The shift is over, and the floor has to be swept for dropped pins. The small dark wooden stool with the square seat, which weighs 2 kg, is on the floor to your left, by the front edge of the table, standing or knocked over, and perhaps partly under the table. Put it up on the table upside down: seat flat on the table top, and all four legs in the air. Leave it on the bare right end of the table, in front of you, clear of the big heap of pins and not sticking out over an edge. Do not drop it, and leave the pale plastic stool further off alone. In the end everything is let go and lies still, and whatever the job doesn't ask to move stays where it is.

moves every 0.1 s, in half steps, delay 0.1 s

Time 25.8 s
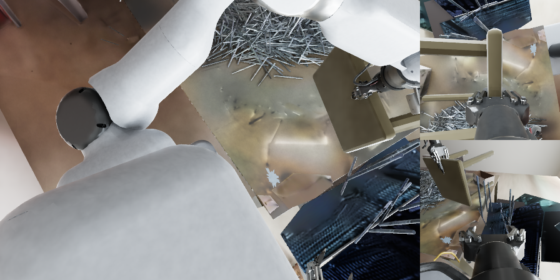C580 R586719212555558560573501432088e462666129 L602707319502600508405504468030e520593328

hold
hold
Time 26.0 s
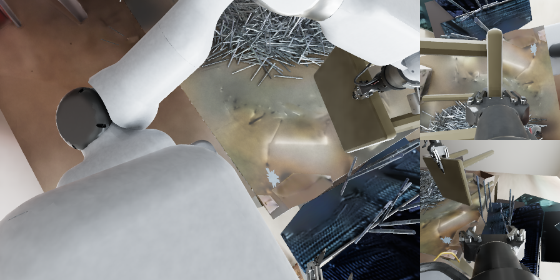C580 R586719212555558560573501432088e462666129 L602707319502600508405505468030e520593328

hold
L500506500
L500512500
L500514500
L499520498
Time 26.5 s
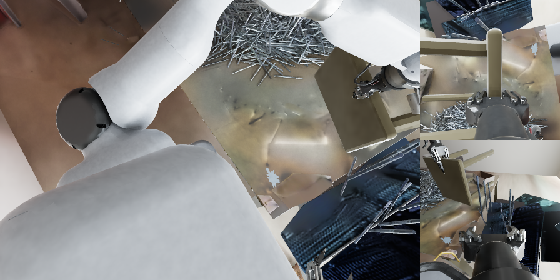C580 R586719212555558560573501432088e462666129 L602707319503600509405505469030e520593328

L497522497
L499518498e501520514
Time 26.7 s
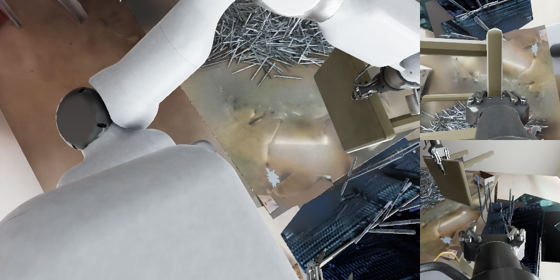C580 R586719212555558560573501432088e462666129 L602708319502600508405505469030e520594328

L498516501e501520514
L497518497
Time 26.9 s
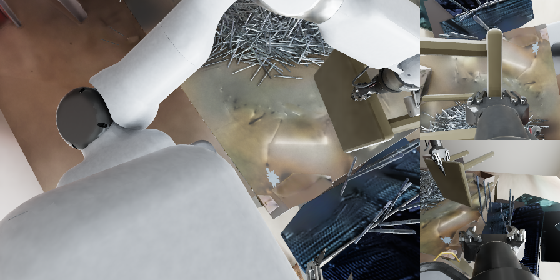C580 R586719212555558560573501432088e462666129 L602710319502600509405505469030e520595329

L498518494
L499518496
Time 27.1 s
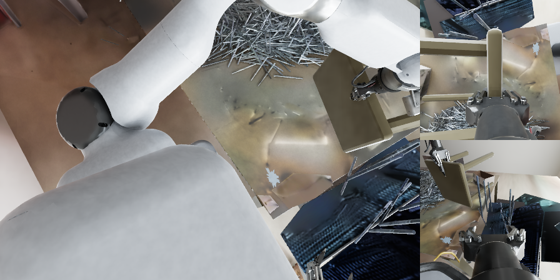C580 R586719212555558560573501432088e462666129 L602711319502600509405505468030e520596330

L499520496
L500518497
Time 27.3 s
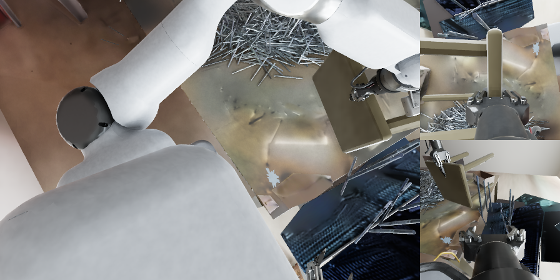C580 R586719212555558560573501432088e462666129 L602712319502600509405505468030e521597330

L499518496
L500518497
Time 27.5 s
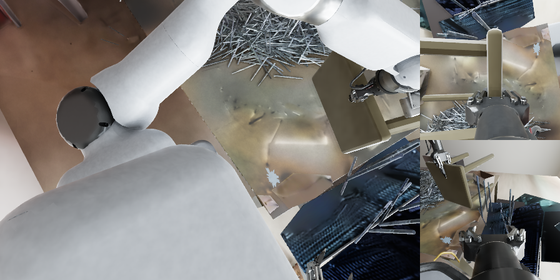C580 R586719212555558560573501432088e462666129 L602713319502600509405505468030e521598330

L499518498
L499518498e502520509
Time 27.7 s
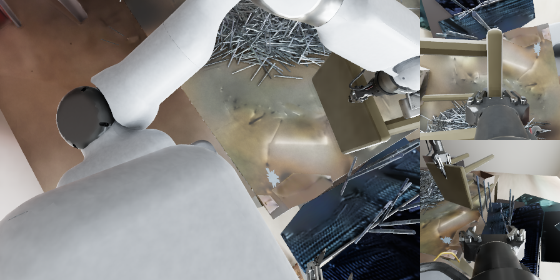C580 R586719212555558560573501432088e462666129 L602715319502600509405505468030e521599330

L499520498e503522510
L497518497
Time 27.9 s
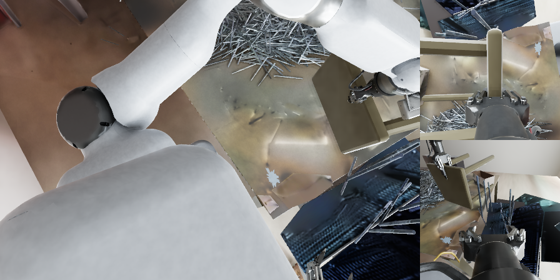C580 R586719212555558560573501432088e462666129 L603716319503600509405505469030e522600331

L498518494
L499518496
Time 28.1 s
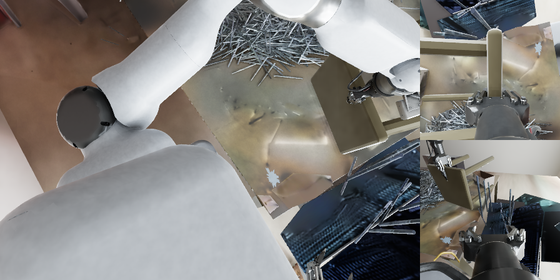C580 R586719212555558560573501432088e462666129 L602717319502600509405505468030e522601331

L500516497
L499518496501500502490
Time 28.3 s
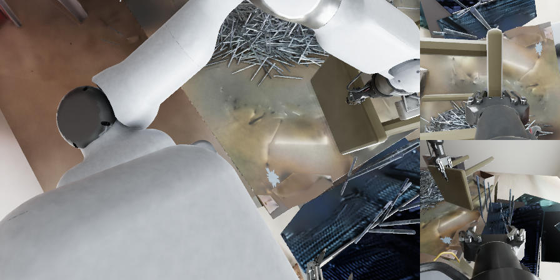C580 R586719212555558560573501432088e462666129 L603718319502600509405505468030e522602331

L499520496
L497518497
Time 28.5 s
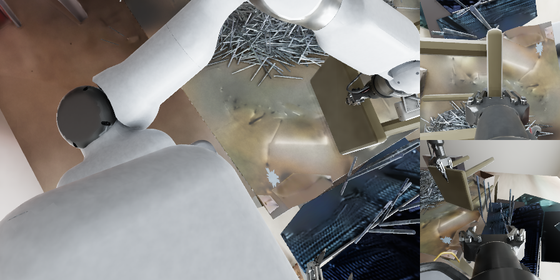C580 R586719212555558560573501432088e462666129 L603719319502600509405505468030e522603331

L496520498
L497520500
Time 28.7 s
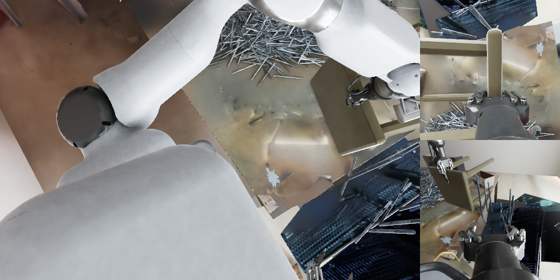C580 R586719212555558560573501432088e462666129 L603721318502600509405505468030e523604331

L497520500e500520510
L496522501e500520510
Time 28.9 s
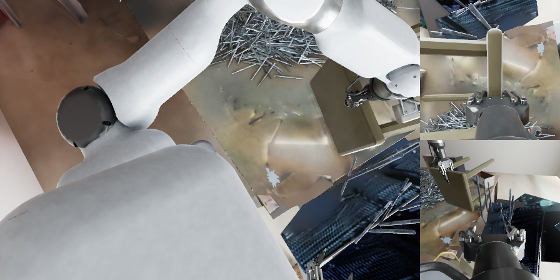C580 R586719212555558560573501432088e462666129 L603722319502600510405505469030e523605331

L496522498
L496518495
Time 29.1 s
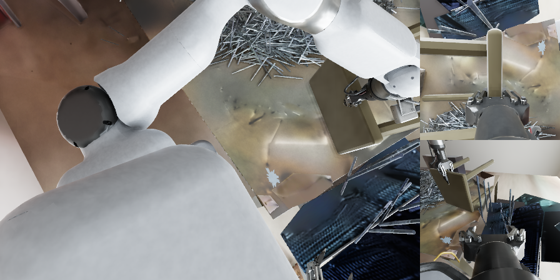C580 R586719212555558560573501432088e462666129 L603723319502599510405505468030e523606332

L498522494
L495526494
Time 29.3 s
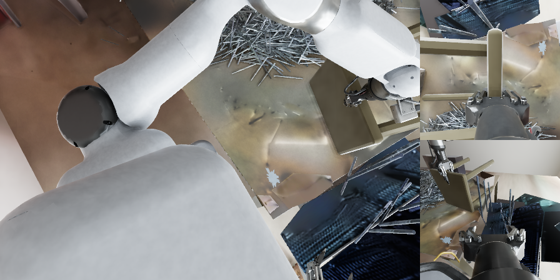C580 R586719212555558560573501432088e462666129 L603724319502599510405506468030e523607332

L500500500500500500490
L500500500
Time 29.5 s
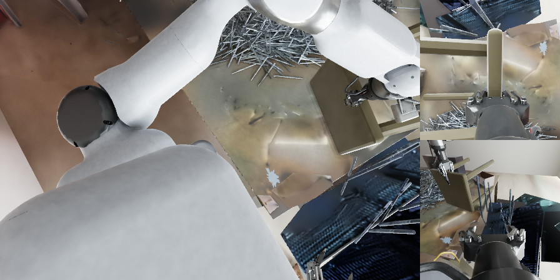C580 R586719212555558560573501432088e462666129 L604724320503599510406506468030e523607332

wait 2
L489504496502500496490
L481504492502500490490
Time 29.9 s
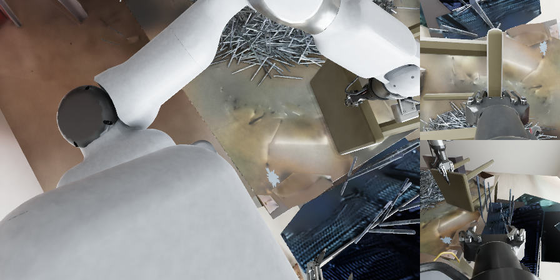C580 R586719212555558560573501432088e462666129 L603724319504599510406507467031e522606333

L466508487506500485490
L456510481506502482490
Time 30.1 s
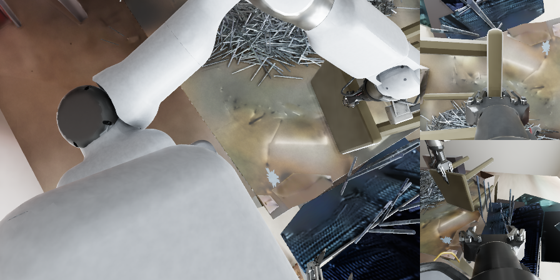C580 R586719212555558560573501432088e462666129 L602724320508599512406512467031e520605336

L453512477506504482490
L451514475504502483490e477452501
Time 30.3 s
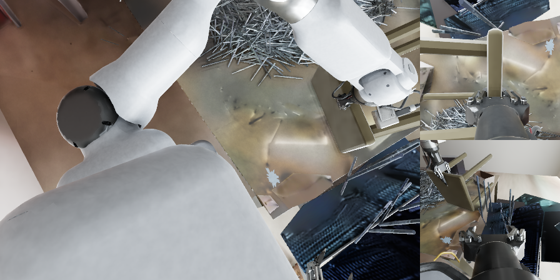C580 R586719212555558560573501432088e462666129 L598724318518597515408522467031e516602339

L452514480506504485490
L452516485509504485490
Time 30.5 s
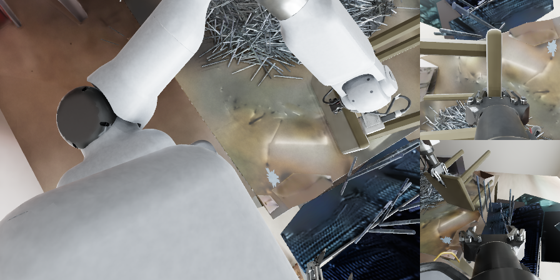C580 R586719212555558560573501432088e462666129 L595725317523596516409527467031e514599340

L455516486507502484490e491466486
L456516487506502485490
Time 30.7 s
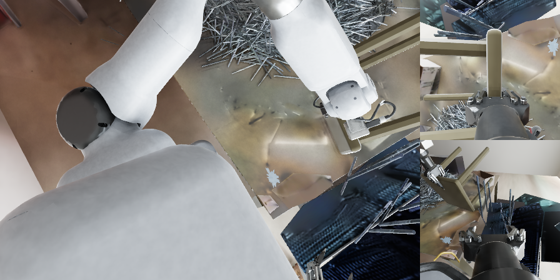C580 R586719212555558560573501432088e462666129 L592726315529594519411534468031e513596339

L459518487506502485490
L461520488506502485490e504494492
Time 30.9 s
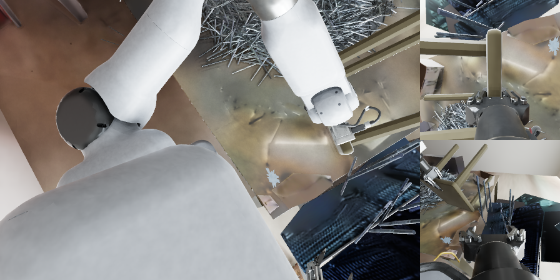C580 R586719212555558560573501432088e462666129 L587727314536591521414541469031e512593338

L461520488507502484490e508496488
L461522488507502484490
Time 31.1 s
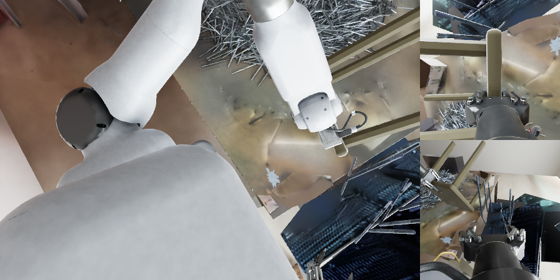C580 R586719212555558560573501432088e462666129 L584728313542588523417547470031e512593338

L461524488507502484490
L463524486506502485490e521518488
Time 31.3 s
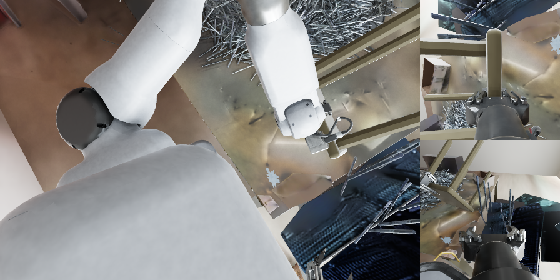C580 R586719212555558560573501432088e462666129 L581730312547584526420553472031e513595338

L463526484506502485490e533514473
L462528485507504484490
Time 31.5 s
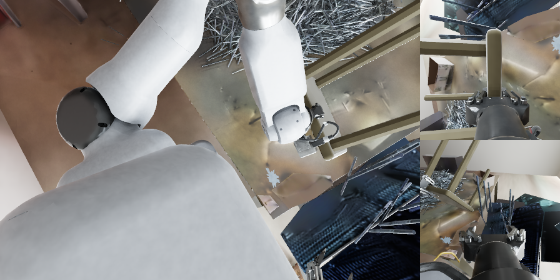C580 R586719212555558560573501432088e462666129 L579731312551582527423557472031e515597338

L462530485507504484490
L462532485507502484490e535554486
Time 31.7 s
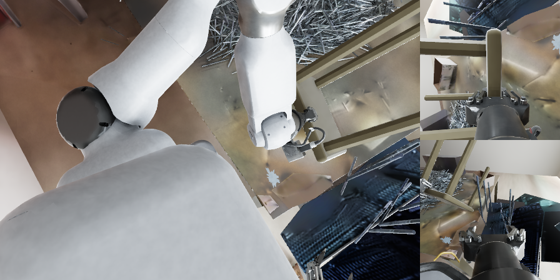C580 R586719212555558560573501432088e462666129 L576733310558576529428564475031e518601336

L451538481502502490540e533546483
L438542475499504498540
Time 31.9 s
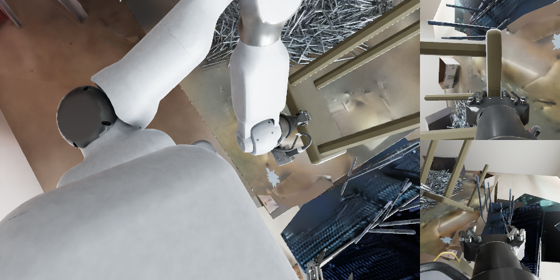C580 R586719212555558560573501432088e462666129 L574735310562573530431569476033e520604335

L426556473495504507540
L409576474495504512532
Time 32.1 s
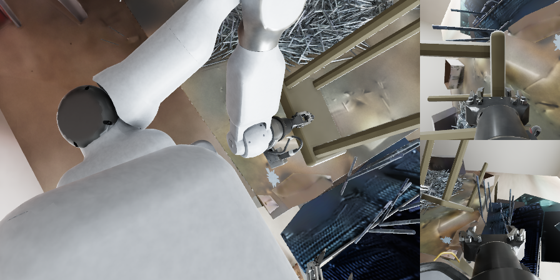C580 R586719212555558560573501432088e462666129 L571737307565570529433571477069e522609335

L414576477493502511518
L425574478494502508509
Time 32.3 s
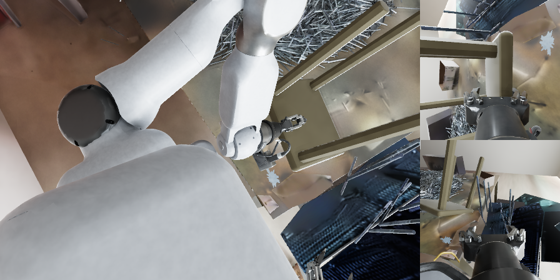C580 R586719212555558560573501432088e462666129 L566741306565571528433570477082e523613335

L428578479495502509500
L432578480496502508500
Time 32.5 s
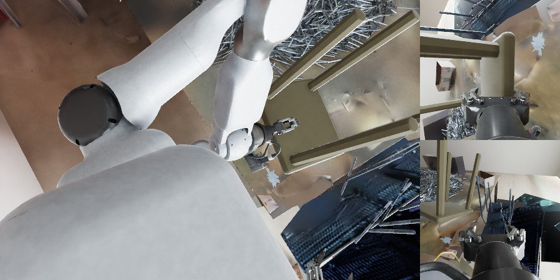C580 R586719212555558560573501432088e462666129 L562747305565572526432570476087e524619336

L438578481496502508500e496588514
L439578483496502508500e491586515
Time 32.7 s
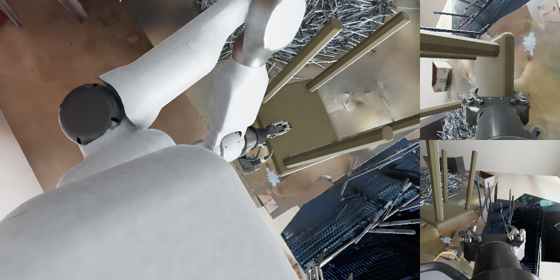C580 R586719212555558560573501432088e462666129 L558752303565572525432569477087e525626336

L451556488496500508500
L457548489497502505500
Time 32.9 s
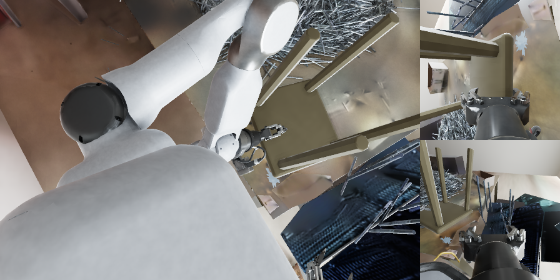C580 R586719212555558560573501432088e462666129 L555758302564573525431569476088e524633337

L463548489497502505500
L462544492498500507500
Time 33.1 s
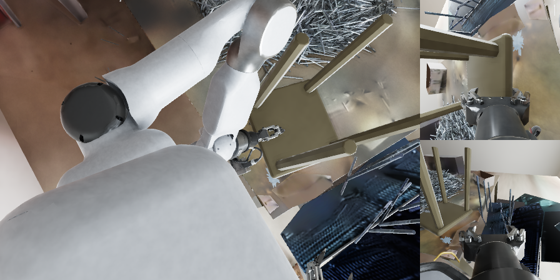C580 R586719212555558560573501432088e462666129 L554762302565573524431569476088e524637337

L466538489498500507500
L467538488497502505500
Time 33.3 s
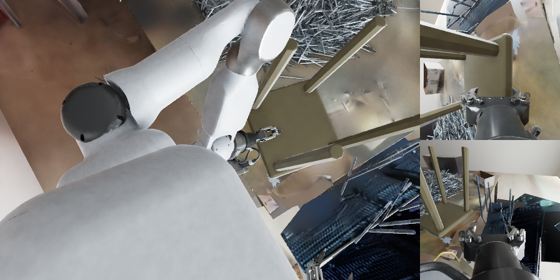C580 R586719212555558560573501432088e462666129 L553764302564573524431569476088e524639337

L468532490497502505500e491530505
L463522489498500507500e491526508
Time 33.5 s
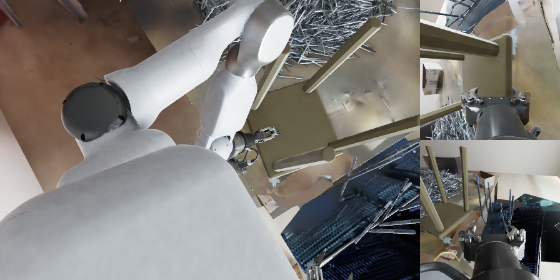C580 R586719212555558560573501432088e462666129 L552766302565573523431569476088e523641337

L460516486498500507500
L463514484497500505500
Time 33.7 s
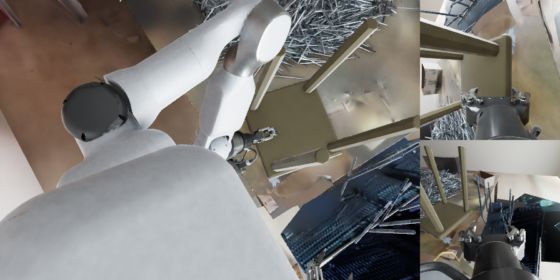C580 R586719212555558560573501432088e462666129 L551767302564573523431568476088e523642338

L462512485
L459512485
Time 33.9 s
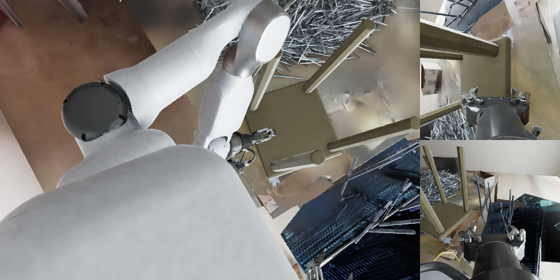C580 R586719212555558560573501432088e462666129 L550767301564573523431568476088e522643338

L458512483498502507500
L460514486498502507500
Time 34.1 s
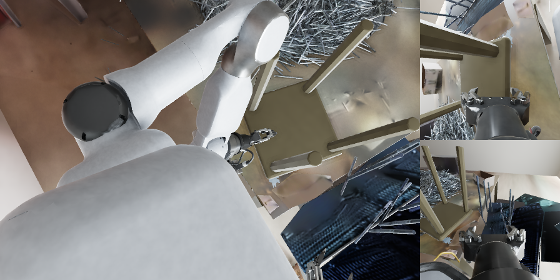C580 R586719212555558560573501432088e462666129 L549767301565573523431569476088e522643338

L468512490
L473512489
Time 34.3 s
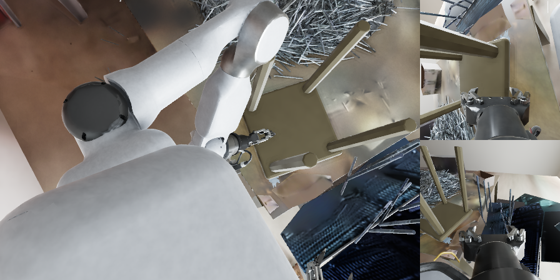C580 R586719212555558560573501432088e462666129 L548767300564573523431568476088e522644338

L474512490
L474512490
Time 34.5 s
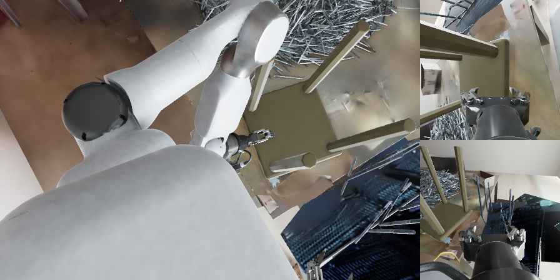C580 R586719212555558560573501432088e462666129 L548767300564573523431568476088e522644338

L474512490
L481510492
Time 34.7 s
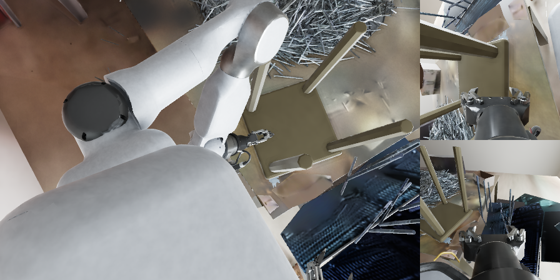C580 R586719212555558560573501432088e462666129 L546767300564574522430568476088e522644338

L486508496
L487508497
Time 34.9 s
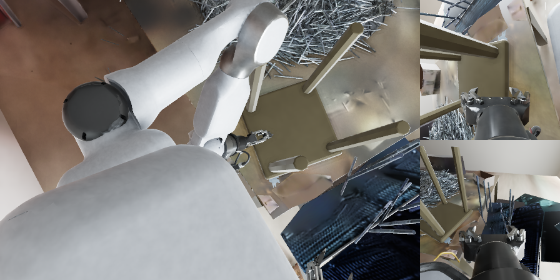C580 R586719212555558560573501432088e462666129 L546767299564574522430568476088e522645338

L490506498
L493504498
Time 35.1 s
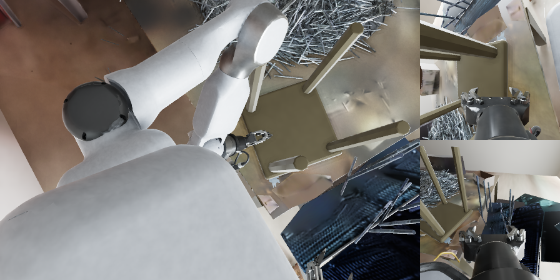C580 R586719212555558560573501432088e462666129 L546768299563574522430567476088e522645338

L496502498
hold
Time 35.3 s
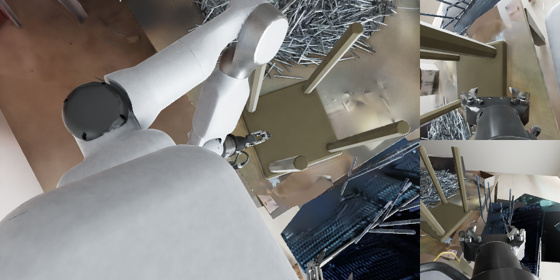C580 R586719212555558560573501432088e462666129 L545768299563574522430567476088e522645338

hold
L487490497
L476480493502498499500
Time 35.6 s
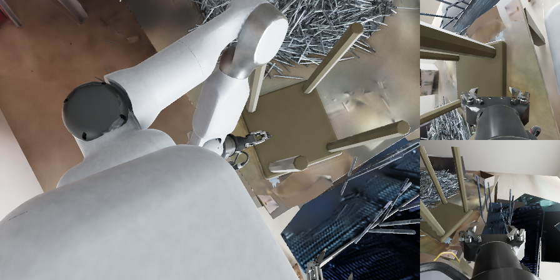C580 R586719212555558560573501432088e462666129 L545768299563575522429567476088e522645338

L472456494
L474438490
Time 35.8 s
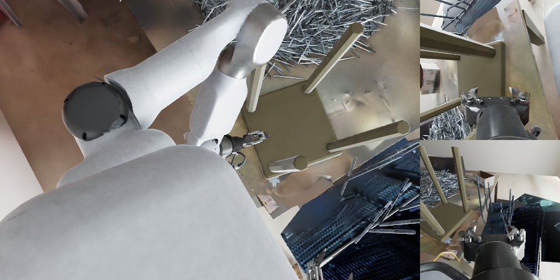C580 R586719212555558560573501432088e462666129 L542765299563574523430567476088e522645338

L485414491
L491402492e504418505
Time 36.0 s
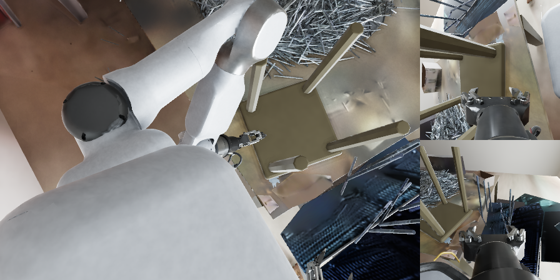C580 R586719212555558560573501432088e462666129 L539758298563574523430567476088e521641340

L499434496e506440498
L505474496
